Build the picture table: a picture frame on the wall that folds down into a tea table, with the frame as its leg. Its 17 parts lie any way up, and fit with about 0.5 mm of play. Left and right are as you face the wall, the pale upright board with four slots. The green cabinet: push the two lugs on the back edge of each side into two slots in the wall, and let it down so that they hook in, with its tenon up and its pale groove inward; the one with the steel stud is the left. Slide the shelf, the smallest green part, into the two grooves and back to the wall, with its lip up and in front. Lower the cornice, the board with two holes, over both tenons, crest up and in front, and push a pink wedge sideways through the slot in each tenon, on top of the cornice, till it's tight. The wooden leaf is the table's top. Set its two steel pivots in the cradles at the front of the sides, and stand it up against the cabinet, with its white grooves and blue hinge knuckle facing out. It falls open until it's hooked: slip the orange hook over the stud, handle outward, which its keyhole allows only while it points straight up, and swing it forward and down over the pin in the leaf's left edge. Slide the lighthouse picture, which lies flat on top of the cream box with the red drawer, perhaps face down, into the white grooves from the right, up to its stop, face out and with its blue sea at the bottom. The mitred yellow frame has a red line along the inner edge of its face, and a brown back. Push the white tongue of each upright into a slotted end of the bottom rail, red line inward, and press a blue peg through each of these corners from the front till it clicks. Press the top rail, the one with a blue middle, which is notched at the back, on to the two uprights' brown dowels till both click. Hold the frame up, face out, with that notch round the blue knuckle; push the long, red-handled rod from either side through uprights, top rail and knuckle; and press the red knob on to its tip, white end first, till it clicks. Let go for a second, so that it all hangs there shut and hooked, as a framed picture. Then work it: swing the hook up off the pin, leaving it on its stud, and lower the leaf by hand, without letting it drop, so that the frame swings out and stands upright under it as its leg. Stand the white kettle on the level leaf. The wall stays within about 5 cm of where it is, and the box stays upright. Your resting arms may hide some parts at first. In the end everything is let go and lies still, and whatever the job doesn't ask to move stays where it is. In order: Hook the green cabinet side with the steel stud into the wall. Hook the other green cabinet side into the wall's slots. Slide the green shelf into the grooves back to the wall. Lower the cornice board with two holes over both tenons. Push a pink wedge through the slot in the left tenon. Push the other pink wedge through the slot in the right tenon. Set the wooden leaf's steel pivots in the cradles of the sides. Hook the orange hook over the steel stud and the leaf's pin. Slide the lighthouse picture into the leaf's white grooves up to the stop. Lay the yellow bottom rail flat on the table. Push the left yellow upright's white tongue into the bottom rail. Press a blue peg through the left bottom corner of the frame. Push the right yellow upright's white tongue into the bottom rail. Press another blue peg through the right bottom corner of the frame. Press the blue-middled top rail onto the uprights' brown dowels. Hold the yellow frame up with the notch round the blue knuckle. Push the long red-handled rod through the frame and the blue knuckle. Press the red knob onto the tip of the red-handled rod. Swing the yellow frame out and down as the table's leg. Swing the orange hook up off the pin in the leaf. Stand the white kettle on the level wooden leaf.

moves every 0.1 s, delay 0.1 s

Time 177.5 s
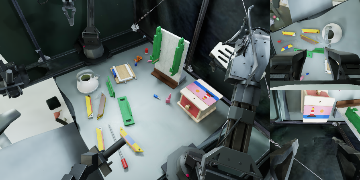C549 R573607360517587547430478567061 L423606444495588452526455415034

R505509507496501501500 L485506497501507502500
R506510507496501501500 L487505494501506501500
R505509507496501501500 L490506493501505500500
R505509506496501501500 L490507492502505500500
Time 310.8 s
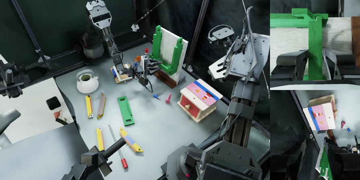C549 R577609360516589544408529474032 L535663439598500520500400500025

L509503508500497501490
L510504509500497502490
L508504507500498502490
L506504506
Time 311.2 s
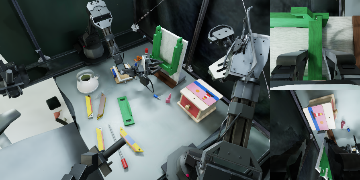C549 R577609360516589544408529474032 L536663440598500521500400500025

L505504506
L505504506
L506503506
L506504505
L506504505
L506504506
L505504506
L505504505
L506504506
L505504506
L505504506
L505504506
L505504506
L505504506
L505504506
L506504506
L504503505
L503502504500499501490
L503503504500499501523
L503502503500499501523
L502501501500499501516
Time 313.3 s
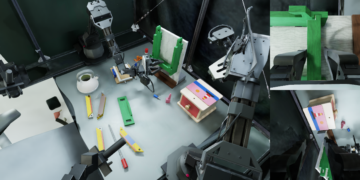C549 R577609360515589544408529474032 L538664442597502524502400501045

L498499493
L498498491
L498497490500503499500
L498497490501503499500
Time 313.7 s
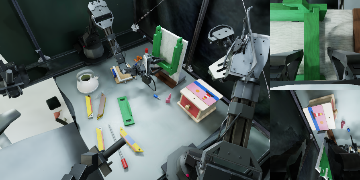C549 R577609360515589544408529474032 L538664444597502525502400501047

L498497490501503499500
L498497490
L497497491
L498498491
L498497490
L497498491
L491497489
L485496488
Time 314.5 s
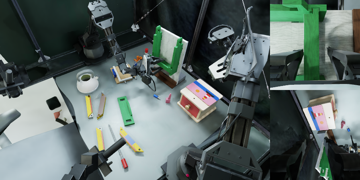C549 R577609360515589544408529474032 L538665444597502525502400500047

L480496486
L480495485500503499500
L482494485499503499500
L487492487499503499500
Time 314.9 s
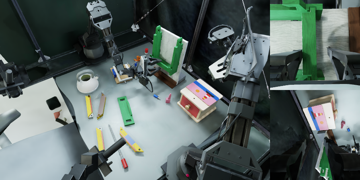C549 R577609360515589544408529474032 L533666443597502526502400499047

L488493487499504499500
L487493487499503499500
L486493487499503499500
L485493486499503499500
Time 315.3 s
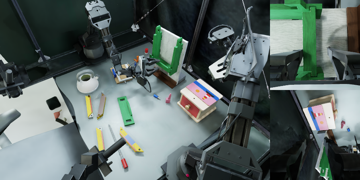C549 R577609360515589544408529474032 L531666442597502526503400500047

L487492487499504499500
L491493488499504499500
L493493489499503499500
L494493488499503499500
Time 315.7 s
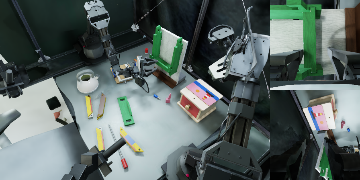C549 R577609360515589544408529474032 L529666442597502525503400500047

L494492488499503498500
L495493489499503499500
L495493489499503499500
L495493489499503499500
L495493488499503499500
L495494489499503499500
L495493489499503499500
L495493489499503499500
L495493489499503499500
L495493488499504499500
L496492488499503499500
L496493487499503499494
L498494484499503499494
L498494483500503499488
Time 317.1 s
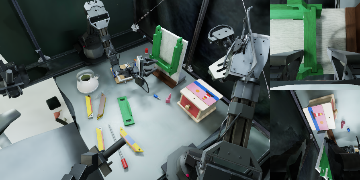C549 R577609360515589544408529474032 L529665442597502526502400500043

L499495482500502500491
L499496481500503500488
L499499480500503500492
L499500479501503501488
